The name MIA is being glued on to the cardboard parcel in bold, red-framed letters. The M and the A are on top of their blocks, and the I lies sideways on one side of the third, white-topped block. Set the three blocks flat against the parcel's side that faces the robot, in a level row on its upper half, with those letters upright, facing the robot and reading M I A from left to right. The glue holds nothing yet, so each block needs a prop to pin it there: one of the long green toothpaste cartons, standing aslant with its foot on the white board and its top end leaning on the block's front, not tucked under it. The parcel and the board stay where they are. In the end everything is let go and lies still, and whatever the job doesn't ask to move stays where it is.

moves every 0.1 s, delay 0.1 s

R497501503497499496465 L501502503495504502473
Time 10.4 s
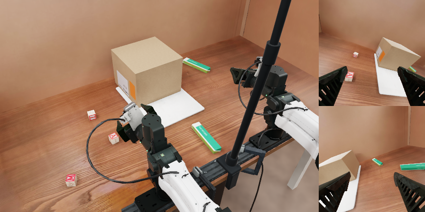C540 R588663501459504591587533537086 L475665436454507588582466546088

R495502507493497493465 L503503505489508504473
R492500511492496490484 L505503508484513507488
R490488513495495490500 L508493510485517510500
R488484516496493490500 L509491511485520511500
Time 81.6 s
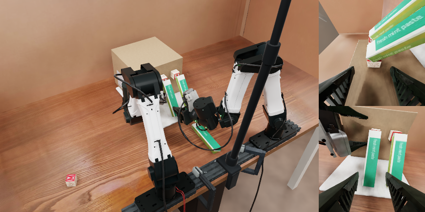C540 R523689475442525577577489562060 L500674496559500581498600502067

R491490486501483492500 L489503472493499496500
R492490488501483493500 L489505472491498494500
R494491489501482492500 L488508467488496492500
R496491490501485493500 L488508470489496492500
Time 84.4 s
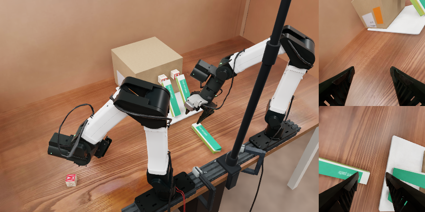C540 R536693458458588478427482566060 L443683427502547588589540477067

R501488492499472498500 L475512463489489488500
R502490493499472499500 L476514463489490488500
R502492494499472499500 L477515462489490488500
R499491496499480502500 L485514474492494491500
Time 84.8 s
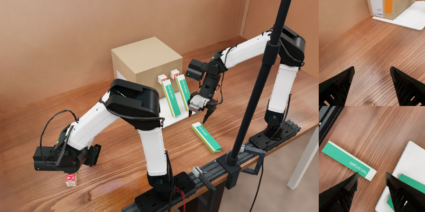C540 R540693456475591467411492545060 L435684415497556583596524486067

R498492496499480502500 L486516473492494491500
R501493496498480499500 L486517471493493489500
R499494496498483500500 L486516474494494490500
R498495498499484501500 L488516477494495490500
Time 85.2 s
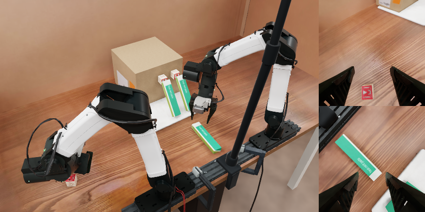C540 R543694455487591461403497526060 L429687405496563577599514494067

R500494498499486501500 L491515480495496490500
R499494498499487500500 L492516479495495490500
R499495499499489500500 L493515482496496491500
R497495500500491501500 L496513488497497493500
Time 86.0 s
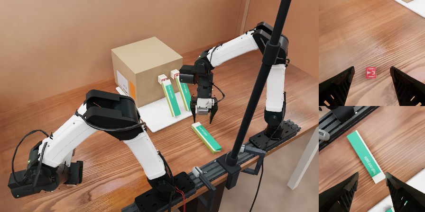C540 R545695455497590458400502510060 L425690397496569572600506499067

R497495500500494500500 L498511491499498493500
R498495499500494500500 L498512491499498493500
R497495500500496501500 L499511494499498494500
R496494500500497501500 L500510497500499495500
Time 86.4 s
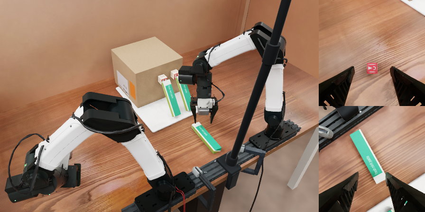C540 R546696455501590457400503505060 L424691394497570571600503501067

R495493500 L501509499500499495500
R495493499 L501508499501499495500
R495493499 L501508499501499495500
R496495499 L501508499501500496500
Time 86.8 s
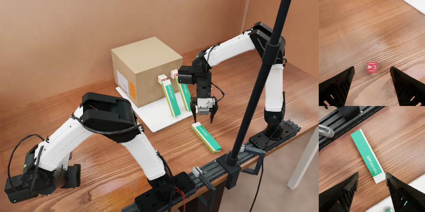C540 R545695455501590457400503504060 L424692394498570571600501502067

R498497499 L501507499500500497500
R499498498 L500504500
R499499498
R499499498
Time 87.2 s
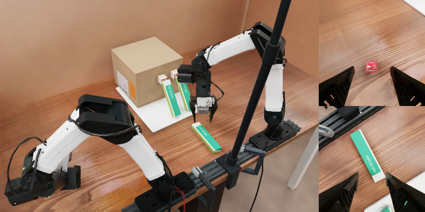C540 R545694455501590457400502504060 L424693394499571571600499502067

hold
hold
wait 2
L499507502
L498515504500499500500
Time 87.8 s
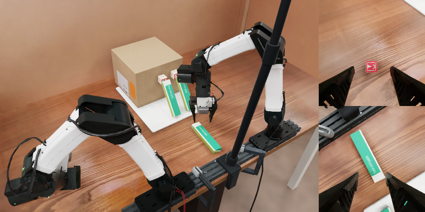C540 R545694455501590457400502503060 L424694394499571571600500502067

L499520505
L504521507501499497500
L508519509502500496500
L508514509502500497500
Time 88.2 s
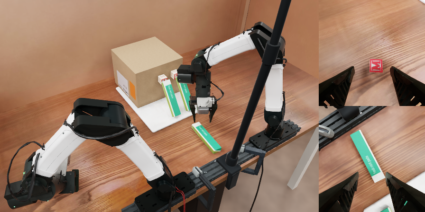C540 R545694455501590457400502503060 L422700394497571570600500505067

L508511509
L508510509
L508512510501501498500
L508510510502501497500
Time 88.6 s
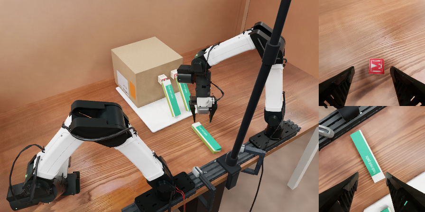C540 R545694455501590457400502503060 L422702394496571570600500505067

L508510510502501497500
L508511509502501498500
L508509509
L509507509502502498500
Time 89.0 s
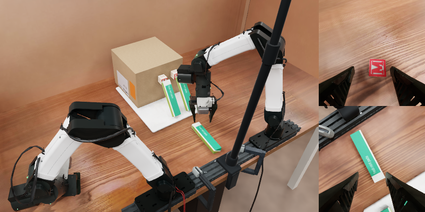C540 R545694455501590457400502503060 L422704395496571570600500505067

L508504509502502498500
L508504508
L507503507
L507503507
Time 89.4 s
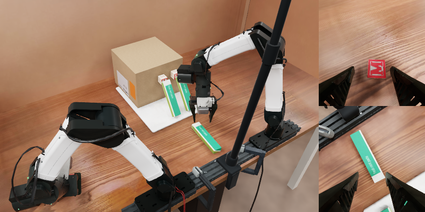C540 R545694455501590457400502503060 L423705395498571570600499505067

L506502506
L503501505
L501500503
hold
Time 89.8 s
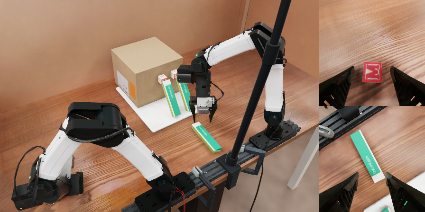C540 R545694455501590457400502503060 L424705396499570571600498504067

hold
hold
hold
L500500500500500500460
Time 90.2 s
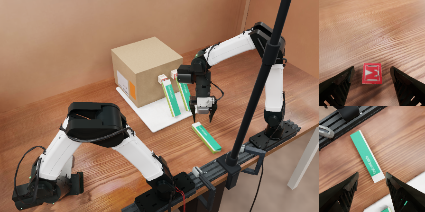C540 R545694455501590457400502503060 L424705397499570571600498504067

L500500500499500500460
L500500500499500500460
L500500499499500500468
L500500499499500500469
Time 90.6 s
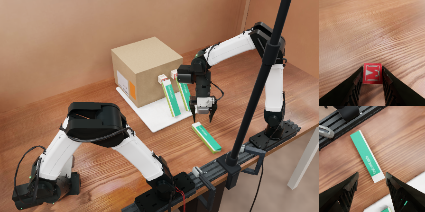C540 R545694455501590457400502503060 L424705397499570571600498504032

L500500499499500500469
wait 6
L498486505
L495472510
L488473521500499501490
L478476525500498505490
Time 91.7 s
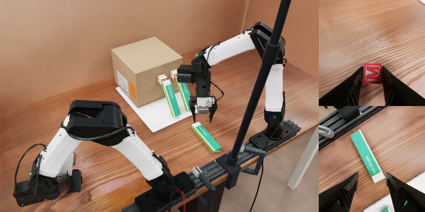C540 R545694455501590457400502503060 L425703400503571571600494502032

L477482526501497504490
L482484518501497503490
L483489512502496503490
L484494509502497503490
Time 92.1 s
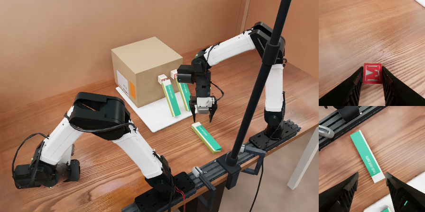C540 R545694455501590457400502503060 L422703407501571570600496503032

L486497509502498503490
L489499508
L492500506
L494502504
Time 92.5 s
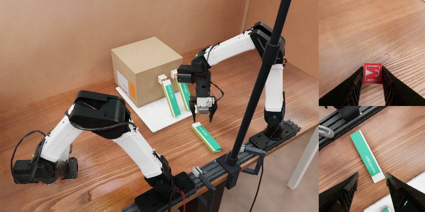C540 R545694455501590457400502503060 L419703410498572570600499504032

L496505503
L497507502
L498508502
L500507502
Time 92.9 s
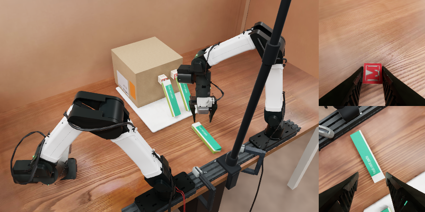C540 R545694455501590457400502503060 L418704410497572570600500504032

L501504502
L501502502
L500501502
L500501502
L500501502
hold
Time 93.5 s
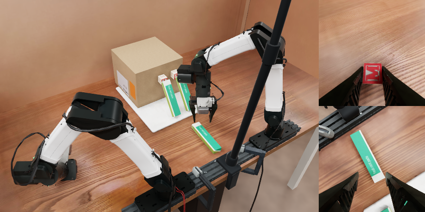C540 R545694455501590457400502503060 L418705410498571570600499504032

hold
hold
hold
hold
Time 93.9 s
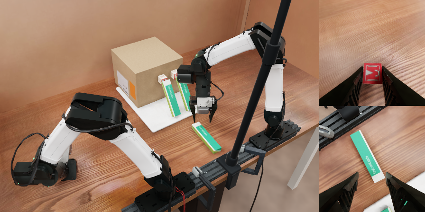C540 R545694455501590457400502503060 L418705411498570571600498504032

hold
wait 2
R500500500500500500521 L499501499499500500539
R500500500500500500521 L499501499499500500539
R500500500500500500509 L499500499499500500530
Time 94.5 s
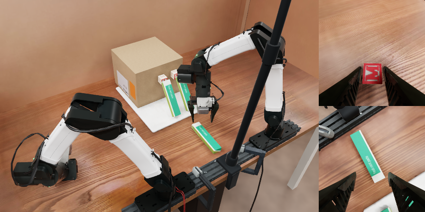C540 R545694455501590457400502503080 L419706410499570571600497504069

L498497499
L498496499
L498495500
L497496500
L497496500
L498496500
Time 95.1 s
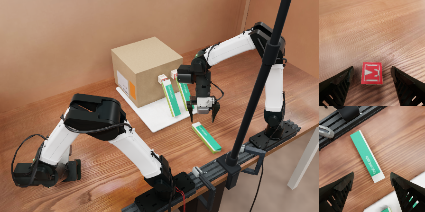C540 R545694455501590457400502503080 L418706410499571571600497504070

R499505499 L499497500504500501500
R498510497 L499497500507500501500
R498517496 L500497500514500502500
R500523494 L500498500519501502500
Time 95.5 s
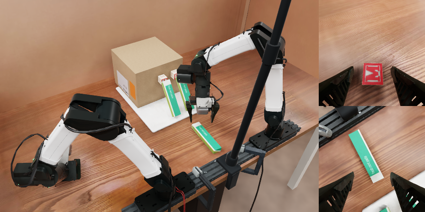C540 R543695455499591458400499502080 L418705411498568573600498504070

R503520495499500497500 L501501499516500501500
R504521495498501496500 L501501501517501501500
R504522495498501496500 L502498502518501502500
R505521495498501495500 L501499501516501502500
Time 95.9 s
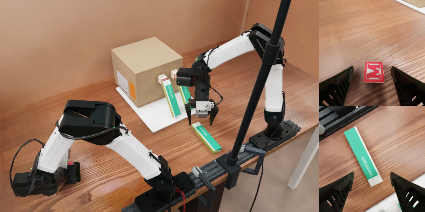C540 R543699454498591459400498501080 L418706411498555584600497504070

R506520495498501495500 L501499500514500502500
R505519496498502496500 L500498501513500502500
R505518497498502496500 L501499500512500501500
R505518496498502495500 L501500499511500501500
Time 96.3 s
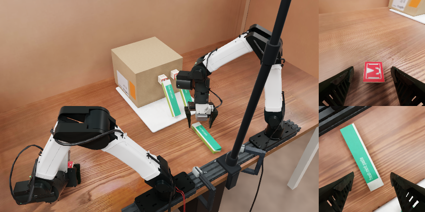C540 R543701453497591459400498501080 L418705411499546589600498503070

R505519496498502495500 L501500499510500501500
R505519496498501495500 L500500499509500501500
R506518496498501495500 L501500498508499501500
R506515496498501496500 L500501498507499501500
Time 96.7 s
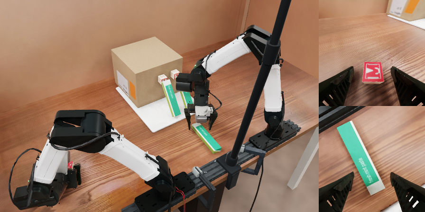C540 R542704453498591459400499501080 L418705411499542591600498502070

R506513497498501496500 L501501498505499500500
R505512497499501496500 L501502498504499500500
R505511497499501496500 L501502498504499500500
R505511497499502496500 L501502498503499500500
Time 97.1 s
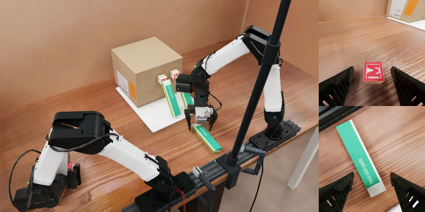C540 R543704453498591459400499501080 L418705411498539592600499502070

R505511498499502496500
R505509498499501497500
R503506499
R501503500
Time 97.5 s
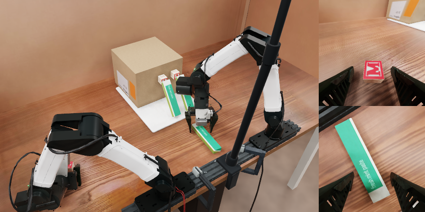C540 R544707452500591458400501502080 L418705411498537593600499503070

hold
hold
hold
hold
R500500500500500500460 L501501500500500499460
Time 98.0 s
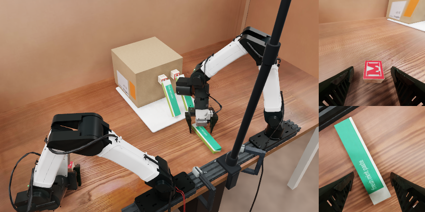C540 R544707452500591458400501502080 L418705411498537593600499503070

R500500500500500500460 L501501500500500499460
R500500500500500500460 L501500500500500499460
R501500500500500499460 L501500500500500500468
R501500500500500499467 L500500500500500500469
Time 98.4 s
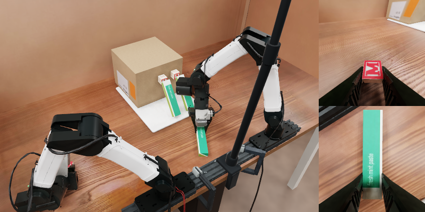C540 R544707452500591458400501502034 L418705411498537593600499503032

R501500501500500499467 L500500500500500500469
R501500501500500499467
hold
hold
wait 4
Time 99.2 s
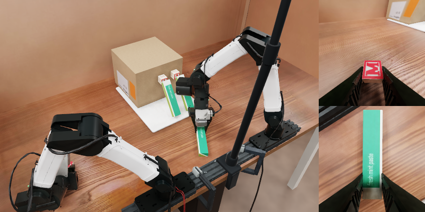C540 R544707452500590457400502502034 L418705411498537593600499503032

R499483501500502501490 L501487501
R498465500501505502490 L501473501
R488461502502512509490 L506467511502503506490
R475460505504519517490 L508462521503505515490
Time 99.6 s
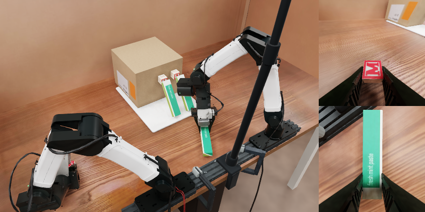C540 R545702452500591458400504508034 L420702411499536593600497502032

R474463504503523518490 L515464529505507519490
R482469499500525515490 L521469536506510518490
R486471496498526513490 L523473535507510516490
R485470496497527514490 L522475533507510517490
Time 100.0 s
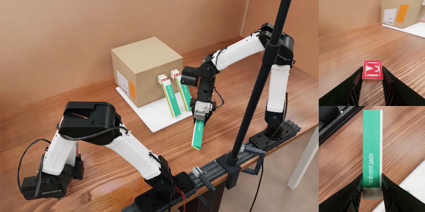C540 R541696453481592465404491527034 L426696420501532595599512495032

R485469497496527515490 L522476532507510517490
R485469496495526515490 L522477532508510517490
R487469495495526514490 L523478531508511516490
R487470495495525514490 L525479530508511514490
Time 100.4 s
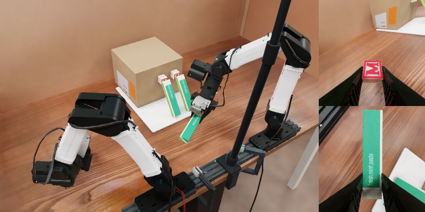C540 R537690454461588472417479551034 L432693429506527596594530486032

R487470497496526515490 L525480529508511514490
R488472500497526515490 L526480529507511514490
R489472501497526514490 L527481528507511513490
R490473503496527514490 L527481527507511512490
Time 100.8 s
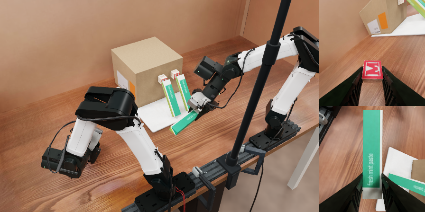C540 R533684453444581483435470569034 L440690438513521597585548478032

R490472505496527515490 L528482525507511511490
R491472506496527516490 L529483524507511511490
R492472508497527517490 L529483524506512511490
R492473509497527517490 L529483523506512511490
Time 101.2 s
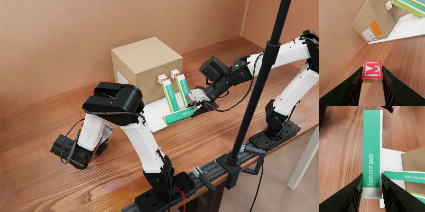C540 R530679453431572499460463584034 L449687446523517596573562472032

R493473511496527517490 L528482523507511513490
R493473512496528518490 L529483523507511513490
R494473513496528519490 L531484522506511510490
R494474514496528519490 L530485522506511510490
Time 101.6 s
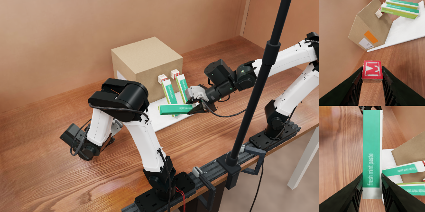C540 R528676454424564512482462591034 L456685453531514594559574469032

R495475517496529519490 L530485522506511511490
R495476517496529519490 L531485523506510512490
R495479518496529519490 L531486523506510512490
R495484519496529519490 L531487523506508512490
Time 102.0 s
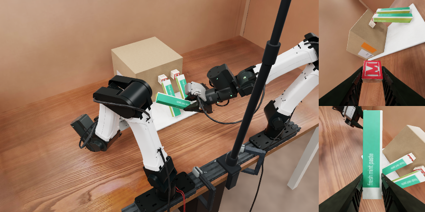C540 R525672457420552529510464593034 L465682460541511590544585470032

R496490519496529518490 L530488524506507512490
R497492519496529517490 L530490524506506511490
R498493519496530517490 L529492526506506510490
R498493520496530518490 L528495526506505509490
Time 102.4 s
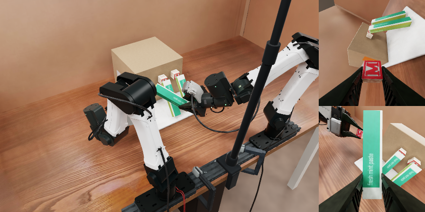C540 R522674460425543549539470587034 L477677468551508586523595478032

R496493519497530520490 L527497529506504508490
R494493518497530521490 L525496531506503508490
R493493517497529521490 L523495535507503508490
R491489516497527522490 L518492536509502509490
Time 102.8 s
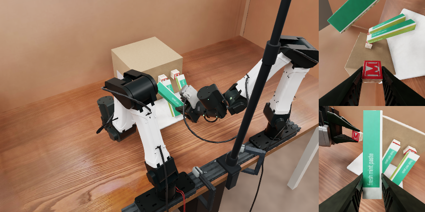C540 R521681464434538565560474576034 L486676475557506582513598484032

R491481512498522521490 L511493530507500507490
R491482510498520520490 L508493526506499506490
R491483508499518520490 L506492524507498506490
R491485507499517519490 L507492524508498506490
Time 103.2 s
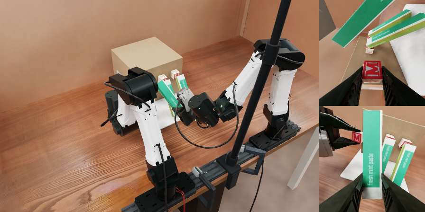C540 R518684466443531576576483563034 L491675483560504580505600492032

R493485506500515517490 L506494521506498505490
R495481505500511515490 L503494516504498503490
R495480504500510515490 L502493514504498503490
R495481503500509514490 L503494514504498503490
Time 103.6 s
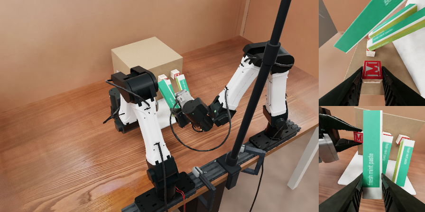C540 R517685468448528581581488557034 L493675486561503579503600495032

R494484502500509513490 L505494515505498503490
R494484502500508513490 L505493516505498503490
R494484502500508513490 L504493516504498503490
R495483502501508513490 L503493514504498503490
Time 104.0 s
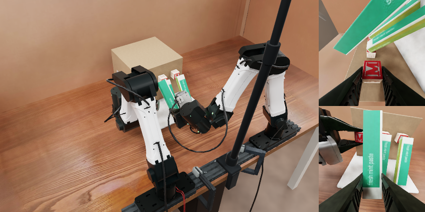C540 R516687468450527582584490554034 L495675488562502578501600497032

R495481501501507512490 L502494511503498502490
R496480501501505510490 L501496509502497501490
R496479500501505510490 L500495509502497501490
R496480500501504509490 L500495508502497501490
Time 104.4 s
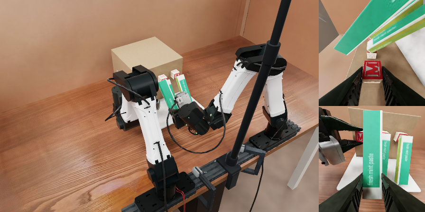C540 R516687468452526584585492552034 L495675488562501578500600498032

R496480500501504509490 L500494508502497501490
R498484501501503507490 L500495507
R499488501500502505490 L499496505
R500492500500501503490 L499497502
